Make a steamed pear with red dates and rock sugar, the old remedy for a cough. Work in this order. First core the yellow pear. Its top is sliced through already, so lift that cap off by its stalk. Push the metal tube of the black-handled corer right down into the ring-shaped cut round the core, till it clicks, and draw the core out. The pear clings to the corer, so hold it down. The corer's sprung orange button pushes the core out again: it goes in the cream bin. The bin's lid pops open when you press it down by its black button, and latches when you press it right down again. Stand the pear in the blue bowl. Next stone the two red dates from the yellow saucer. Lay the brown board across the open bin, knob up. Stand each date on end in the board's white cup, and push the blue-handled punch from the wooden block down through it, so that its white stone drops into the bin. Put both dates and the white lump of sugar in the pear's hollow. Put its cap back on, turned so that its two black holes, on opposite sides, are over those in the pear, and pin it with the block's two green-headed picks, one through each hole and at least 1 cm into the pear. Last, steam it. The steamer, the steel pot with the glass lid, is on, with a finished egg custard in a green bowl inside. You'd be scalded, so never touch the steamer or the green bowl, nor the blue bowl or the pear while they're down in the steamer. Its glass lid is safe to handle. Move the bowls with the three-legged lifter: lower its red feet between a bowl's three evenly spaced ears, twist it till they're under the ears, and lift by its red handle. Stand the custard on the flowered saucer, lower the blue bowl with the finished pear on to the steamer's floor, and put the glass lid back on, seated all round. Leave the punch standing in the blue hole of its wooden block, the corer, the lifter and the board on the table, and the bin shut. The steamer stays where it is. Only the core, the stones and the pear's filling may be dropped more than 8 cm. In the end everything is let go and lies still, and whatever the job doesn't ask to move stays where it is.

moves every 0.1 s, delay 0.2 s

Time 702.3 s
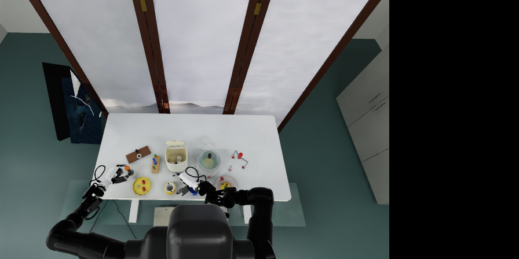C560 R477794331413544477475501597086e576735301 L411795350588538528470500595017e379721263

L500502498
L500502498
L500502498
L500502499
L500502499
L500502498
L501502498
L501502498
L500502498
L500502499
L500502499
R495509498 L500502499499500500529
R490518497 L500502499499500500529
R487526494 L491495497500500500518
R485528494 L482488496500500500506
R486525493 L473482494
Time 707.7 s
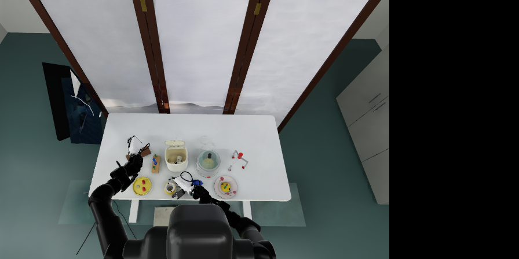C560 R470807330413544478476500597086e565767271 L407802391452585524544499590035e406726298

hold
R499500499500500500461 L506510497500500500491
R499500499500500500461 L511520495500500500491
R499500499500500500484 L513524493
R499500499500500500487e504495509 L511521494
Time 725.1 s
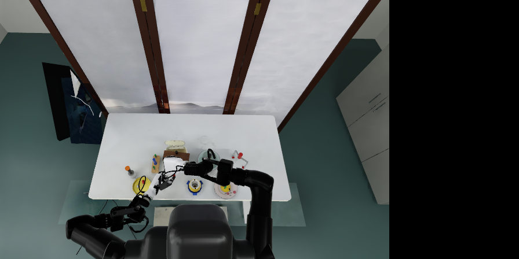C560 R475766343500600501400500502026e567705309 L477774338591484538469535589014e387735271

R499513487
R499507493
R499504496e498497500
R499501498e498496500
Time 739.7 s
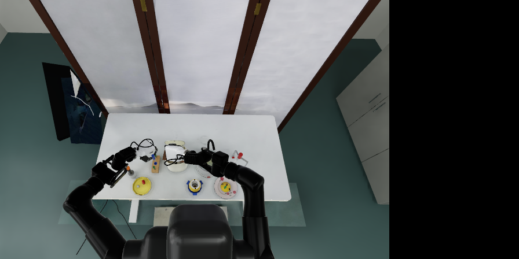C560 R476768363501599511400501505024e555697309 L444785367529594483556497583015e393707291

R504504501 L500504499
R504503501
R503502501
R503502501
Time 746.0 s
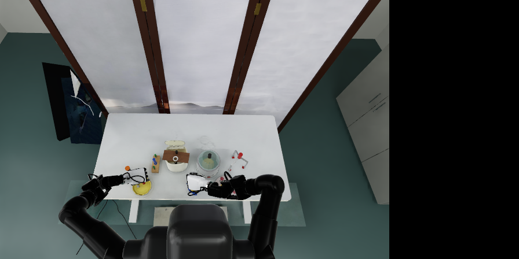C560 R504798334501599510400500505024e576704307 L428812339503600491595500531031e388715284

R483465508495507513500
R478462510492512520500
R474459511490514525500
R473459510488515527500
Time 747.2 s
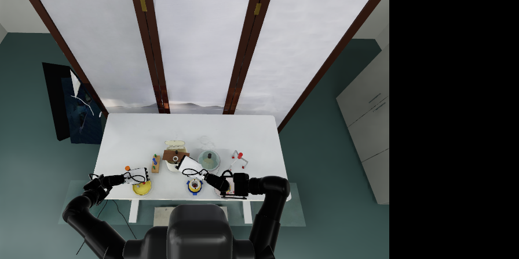C560 R483764342442582495426450544025e581704305 L428814340503600491595500531031e389718284

hold
L500501500500500501465
L500500500500500501465
L501499500500500500490
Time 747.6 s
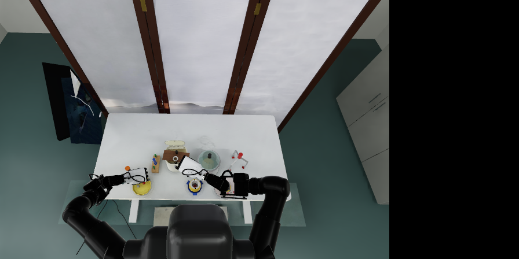C560 R483764342442582495425450544025e581704305 L427815340503600490595500531023e388718284

L500499501500500500490
L500500501500500500490
L500489503
L501477504
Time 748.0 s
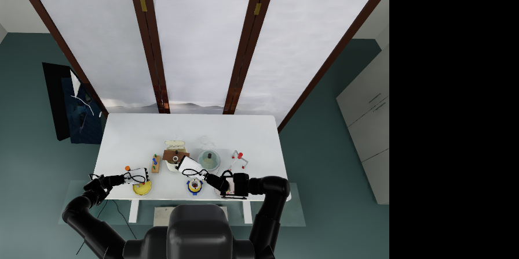C560 R483764341442582494425450544025e581704305 L427815339502599490595501531014e388717284

L504469504499497498490
L508467502497495497490
L519471501490487494490
L529475501485480491490
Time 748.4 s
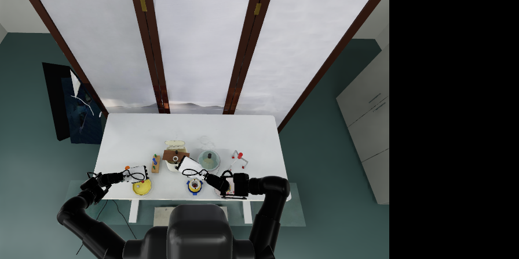C560 R483764341442582494425450544025e581704305 L429806340504599488594500534014e386713282

L536476499483478490490
L538475499482477490490
L539475499481477489490
L539476499481476489490
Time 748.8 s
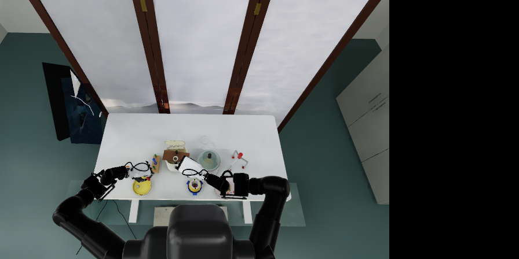C560 R483764341442582494425450544025e581704305 L440796339523592470580500560015e386709282

L539476498481476489490
L539476497481477489490
L539476498481476489490
L540476498481476489490
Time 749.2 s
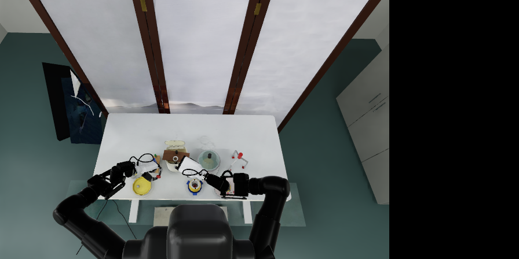C560 R483764341442582494425450544025e581704305 L454787339548578459556508582015e387708283

L536478497483480490490
L531481497485482491490
L522486497490487494490
L515491496494492496490
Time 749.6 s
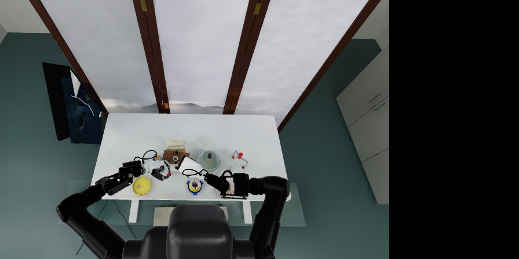C560 R483764341442582494425450544025e581704305 L471777338576554463525528593015e388708285

L508495498497496498490
L503498500
hold
hold
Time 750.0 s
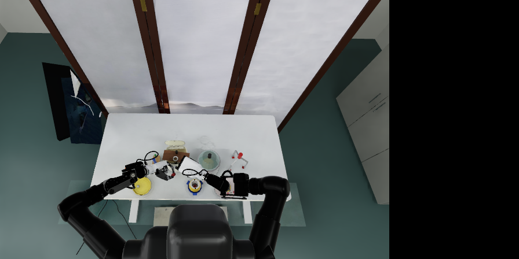C560 R483764341442582494425450544025e581704305 L476774337582547467516535592015e389708286

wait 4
R494504499
R488509498
R485513496
R484515494
R486514494e492519503
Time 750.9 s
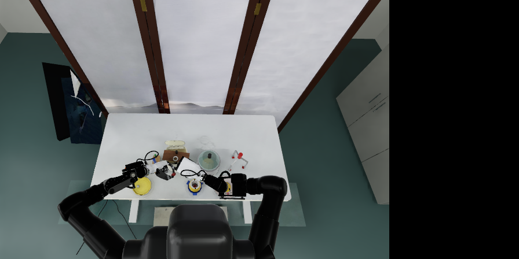C560 R481767341442581495426450544025e579706306 L476774337582547467516535592015e389708287

R489512494e495519501
R496509497
R499504499
hold
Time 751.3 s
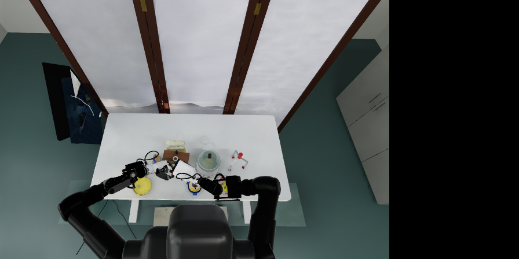C560 R476771339442582494425450544025e576712307 L476774337582547467516535592015e389708287

hold
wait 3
R500500500500501500471
R500500500500501500471
R499500499500500500489
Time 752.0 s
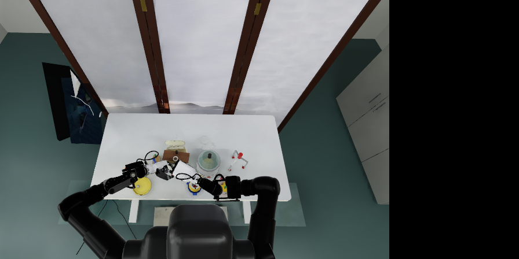C560 R476772339442582495426450545020e575713307 L476774337582547467516535592015e389708287

R499500499500499500490
R499500499500499500490
hold
hold
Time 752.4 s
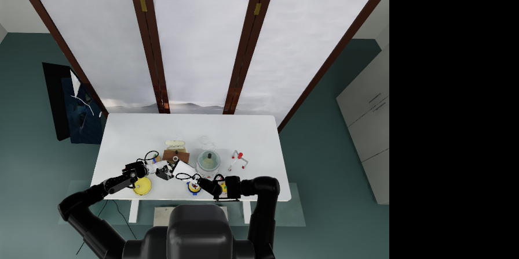C560 R476772339442582495426450545015e575713307 L476774337582547467516535592015e389708287

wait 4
L500500500500500500528
L500500500500500500528
L500500500500500500517
L500500500500500500506
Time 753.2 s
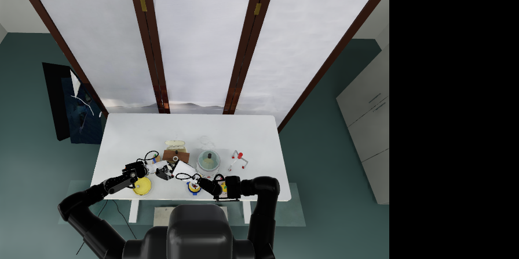C560 R476772339442582495425450544015e575713307 L476774337582547467516535592022e389708287

hold
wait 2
L493511497
L486521495
L474516499504503504500
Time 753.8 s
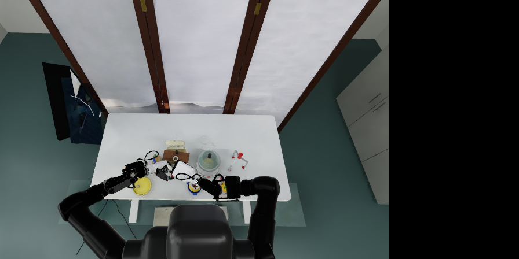C560 R475772339442582495425450544015e575713307 L476774337582547467517535592031e389708286

L469504506508507508500
R504497507503499497490e505499498 L463495520515512513500
R506494513505497493490e505493499 L459492530520516517500
R506499525512493485490 L461501541523517518500
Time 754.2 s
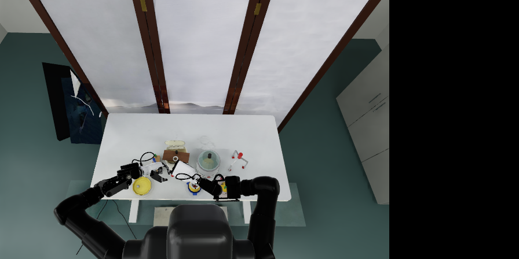C560 R476771339443582495425451543015e575712307 L466778338575557465523528593031e387708284

R502502533518489479490 L466513547523518519500
R497501536521487476490 L473520546521517518500
R495501537522486474490 L478521544519516516500
R494501534520487476490 L485517531513511511500
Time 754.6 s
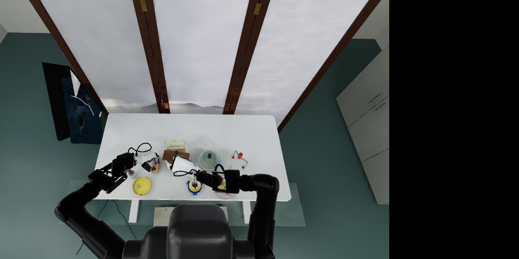C560 R478773349464593506410464525015e571707308 L450781355546584472543506590031e389706286

R493500530518488479490 L490512520508507507500
R494500521513491485490 L495507509504504504500
R495499514509494490490 L498503502
R497500506504497495490
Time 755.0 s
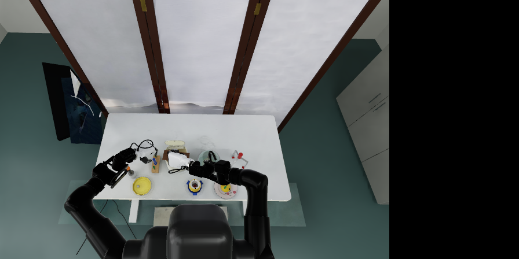C560 R477774361493596528400492503015e560701310 L445786367530594483556498583031e393708291

R498499501
hold
hold
hold
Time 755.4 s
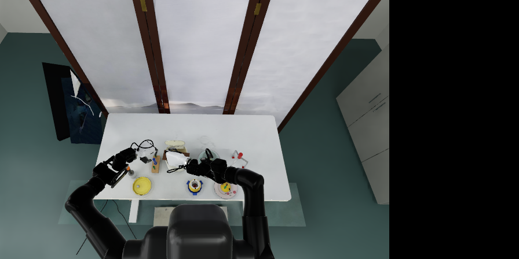C560 R476774364498594533400498498015e556700310 L444786367529594483556498583031e394709292

hold
R499505500 L499512500
R499509501 L499524500
R500512500 L500528499
R500512499 L501525499
R500508499 L501514499
R500504499 L500505499
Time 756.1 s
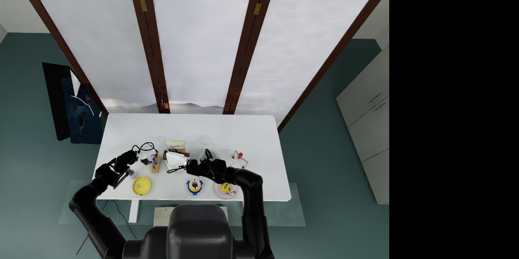C560 R476776364498594533400499499015e555702310 L444793367529594483556498583031e395712293

R500503499
R500503499
R500503499
R501503499
R501503499
R501503499
R501503499
R501503498
R501502498
R501502499
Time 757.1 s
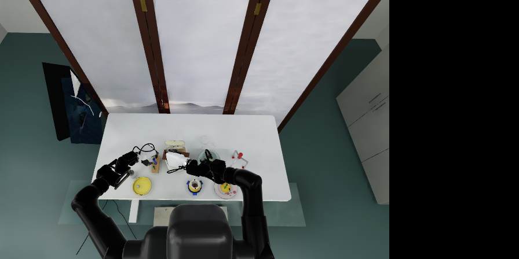C560 R476777365498594533400498498015e555703310 L444797367529594483556498583031e396714293

R501502499
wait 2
R500501500500500500520 L500500500500500499465
R500501500500500500520 L500500500500500499465
R500501499500500500510 L499501499500499500491
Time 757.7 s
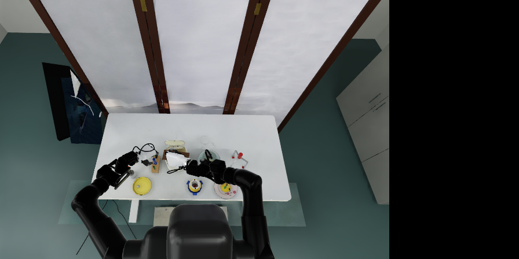C560 R476778364498594533400498498015e555703310 L444797367529594483556498582023e396714293

L500501499500499500490
L500501499499500500490
hold
hold
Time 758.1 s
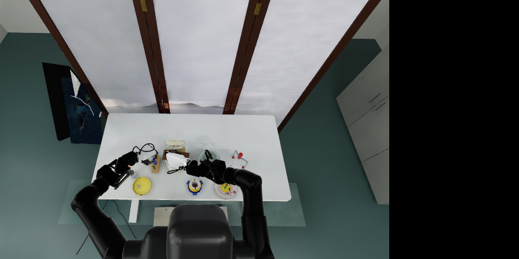C560 R476778364498594533400498498023e555703310 L444797367529594483556497583015e396715293

R500489501 L500496500
R500480501 L500491501
R498476494 L500487502
R497481486 L500486501
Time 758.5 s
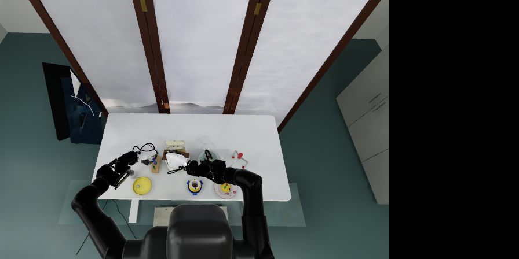C560 R476777363498595533400499498024e555702310 L444796367529594482556498583015e396714293

R493489467 L500485501
R490496454 L499485501
R489499451 L500477501
R490499457 L501469500
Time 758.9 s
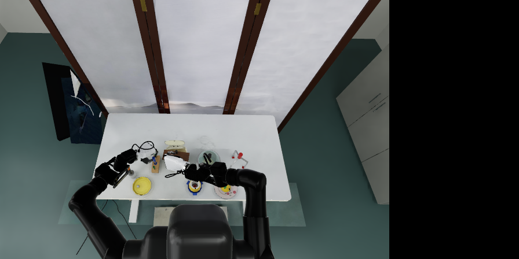C560 R474771354498594533400498499024e557696309 L444791367529594482556498583015e395711293

R492500469 L507457501
R493500478 L511451500
R496499490 L519444500
R498499496 L523442499
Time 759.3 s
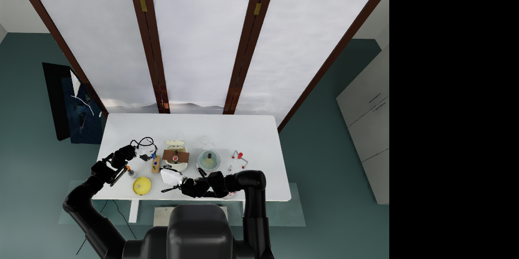C560 R471772339498594533400498499024e556694308 L446778367529594482556499583015e394705291

Re504505501 L528455498
Re505505501 L531471498
L529488495501500501490
L527495494
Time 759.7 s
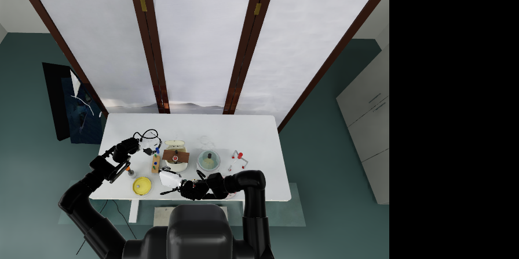C560 R470771337498594534400498498024e555695309 L456758367529594482556498583015e395697291

L533500493
L541499494
L535499495
L525500496
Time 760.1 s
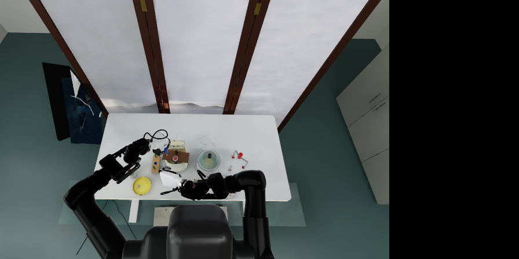C560 R470772337498594533400498498024e556695309 L468756365529594484555498584015e399696295

L512500498
L505499499
hold
hold
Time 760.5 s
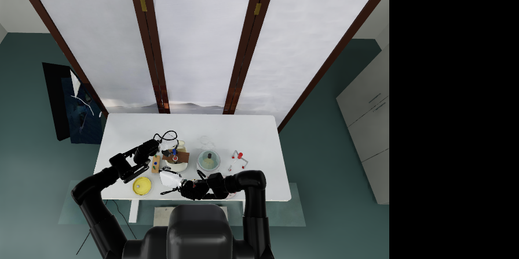C560 R470771337498594533400498498024e556695309 L476756364529594483556498583015e404697298

hold
L500503500
L499507500501500498490
L499510500
L498511499
L499511499
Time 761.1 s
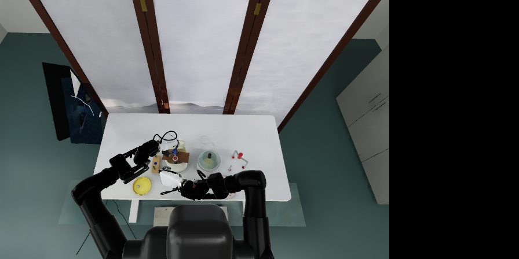C560 R470771337498594533400498498024e556695309 L477757364530594484556496583015e403697298

L499513499
L499514499
L499512500
L499507500
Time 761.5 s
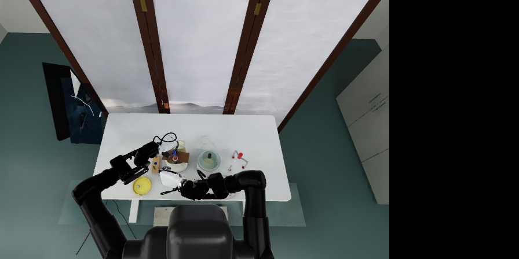C560 R470771337498594533400498498024e556695309 L476761364530594484556496583015e403699298

L500503500
hold
hold
hold
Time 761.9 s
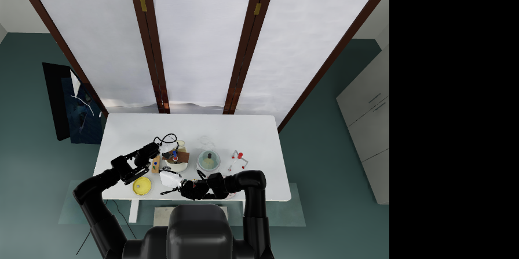C560 R470771337498594533400498498024e556695309 L476763364530594484556496583015e403700299

hold
L499495501
L499489502
L500483502
L500482501
L500476501
